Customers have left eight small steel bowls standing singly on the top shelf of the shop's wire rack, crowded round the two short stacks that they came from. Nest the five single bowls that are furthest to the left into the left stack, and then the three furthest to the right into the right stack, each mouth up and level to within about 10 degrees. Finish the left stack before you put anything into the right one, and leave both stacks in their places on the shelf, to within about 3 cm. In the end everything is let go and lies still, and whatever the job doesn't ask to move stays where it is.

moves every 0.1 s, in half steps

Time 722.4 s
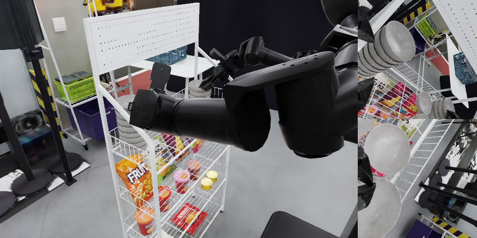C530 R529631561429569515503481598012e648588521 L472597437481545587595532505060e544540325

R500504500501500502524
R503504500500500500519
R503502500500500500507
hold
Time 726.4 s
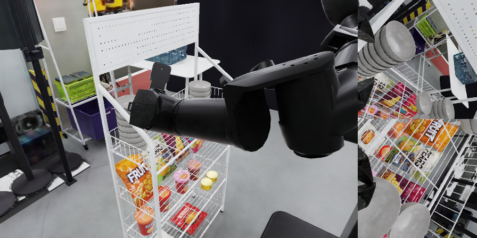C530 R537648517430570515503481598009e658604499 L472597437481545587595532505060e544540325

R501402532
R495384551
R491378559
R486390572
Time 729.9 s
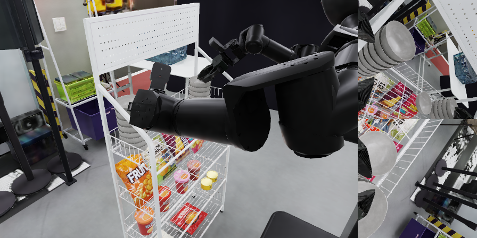C530 R525617556429568515500479598032e645583525 L472597437481545587595532505060e544540325

R464526427499486498500
R465564426496486498500
R469582438497486500500
R474602437498488497500
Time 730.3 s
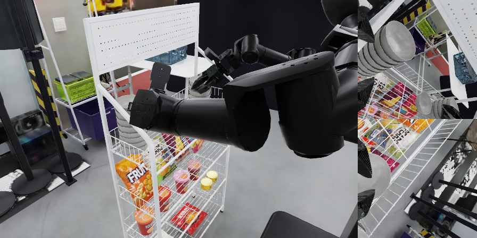C530 R518628542427568507490480597032e642586521 L472597437481545587595532505060e544540325

R471606434498490497500
R476584448498494497500
R487564465
R493528488
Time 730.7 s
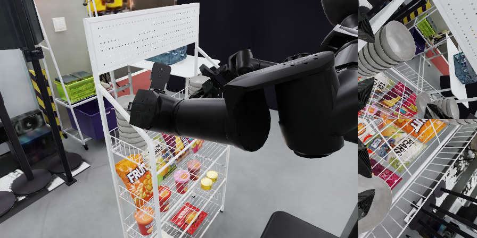C530 R513643533428569504486481597032e639590515 L472597437481545587595532505060e544540325

R501514494
hold
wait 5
R498514504
R498530507
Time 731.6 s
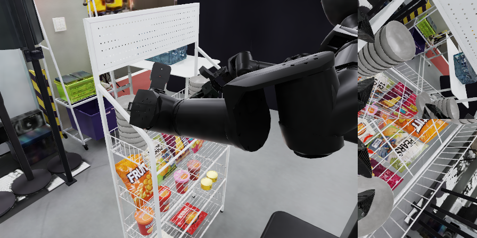C530 R513645533428569504487481597032e638590515 L472597437481545587595532505060e544540325

R501540504
R502540503
R501530502
R502520499
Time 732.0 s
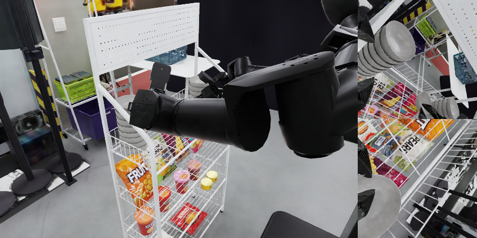C530 R513652535428569504487481597032e637591514 L472597437481545587595532505060e544540325

R499508496500498500467
R499504496500498500467
R502502496500498500477
R503504498499500498491
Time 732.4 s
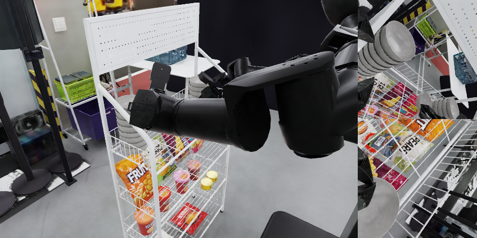C530 R513652535428569504486480597009e637591514 L472597437481545587595532505060e544540325

R503504498499500498491
R500504497499500498491
R501478492
R504454485
R497412482
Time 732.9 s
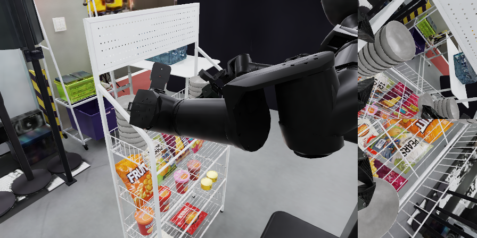C530 R514647533429571503486481597009e638590515 L472597437481545587595532505060e544540325

R496388481
R493368490
R496366498
R508374524
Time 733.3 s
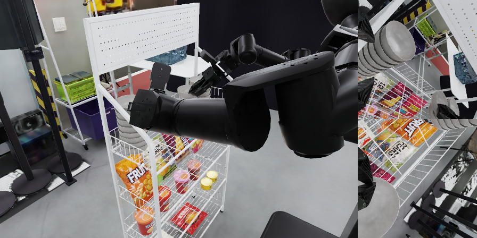C530 R514623532429570503486482597009e637585520 L472597437481545587595532505060e544540325

R517384540
R534414567
R545436578
R561470599
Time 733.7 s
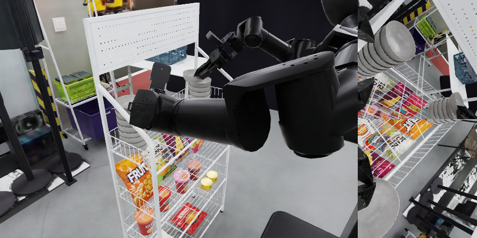C530 R523608547429570503486481597009e642577529 L472597437481545587595532505060e544540325

R563488605
R552514584
R534528557
R515520521
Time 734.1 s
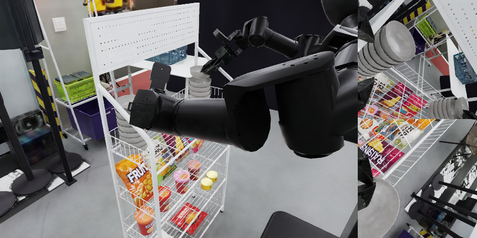C530 R531610561428570503486481597009e651575534 L472597437481545587595532505060e544540325

R507508510
hold
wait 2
R496510498501500502491
R492522496502500503491
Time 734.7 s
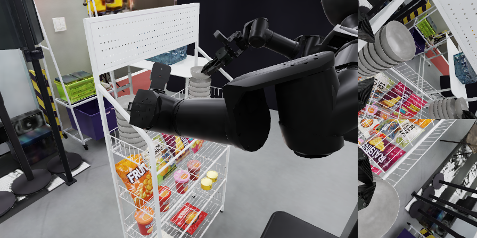C530 R531611562428569504486480597009e652575534 L472597437481545587595532505060e544540325

R495532496
R499532498
R500524500
R500518497
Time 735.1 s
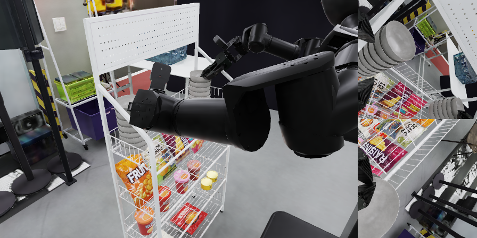C530 R531616562427569504486480597009e653577532 L472597437481545587595532505060e544540325

R499508498502500499525
R500504500502500499525
R499502498500500500520
R500502500500500500508
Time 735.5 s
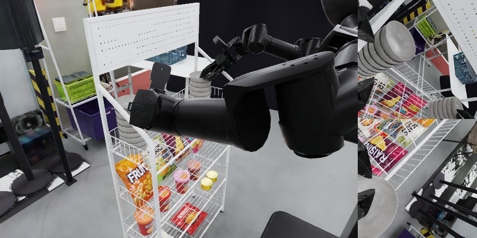C530 R531617562427569504486479597031e652577532 L472597437481545587595532505060e544540325

hold
hold
hold
hold
R513484498498500501526
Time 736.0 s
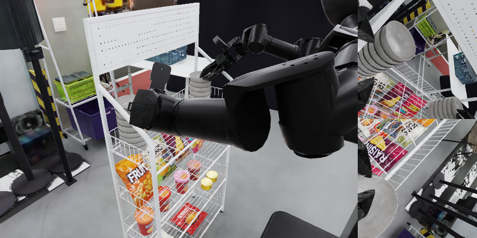C530 R531616562427569504486480597036e654578532 L472597437481545587595532505060e544540325

R526466495500500503526
R538452494502500523519
R544454485504498542507
R554480495502500533500
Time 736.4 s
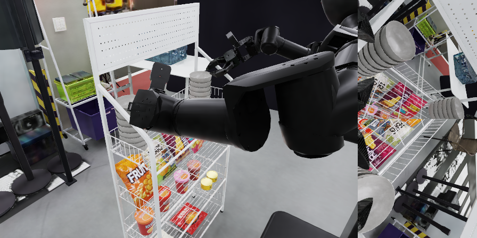C530 R539608561416554505490476597058e668581530 L472597437481545587595532505060e544540325

R548488504501500522500
R525492507501500512500
R508500501
hold
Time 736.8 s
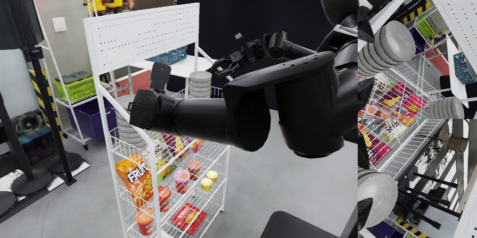C530 R543607562412548505492475597059e676583527 L472597437481545587595532505060e544540325

hold
hold
hold
hold
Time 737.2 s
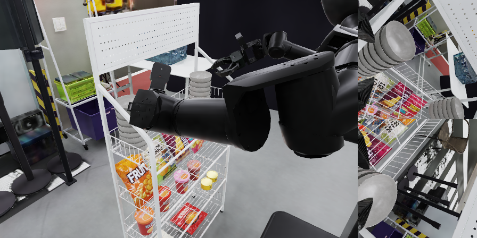C530 R543607562412548505492475597059e676583527 L472597437481545587595532505060e544540325

hold
hold
hold
hold
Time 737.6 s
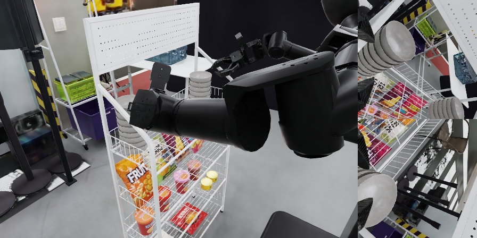C530 R543607562412548505492475597059e676583527 L472597437481545587595532505060e544540325

hold
hold
hold
hold
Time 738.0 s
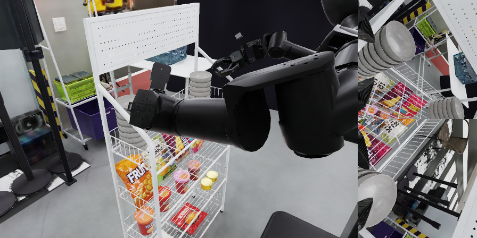C530 R543607561412548505492475597059e676583527 L472597437481545587595532505060e544540325

hold
hold
hold
hold
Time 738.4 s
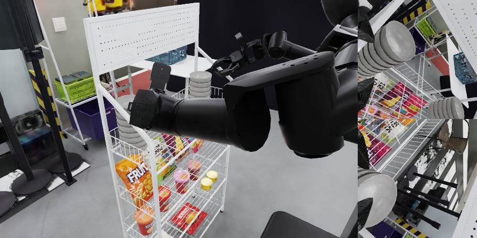C530 R543607561412548505492475597059e676583527 L472597437481545587595532505060e544540325

done
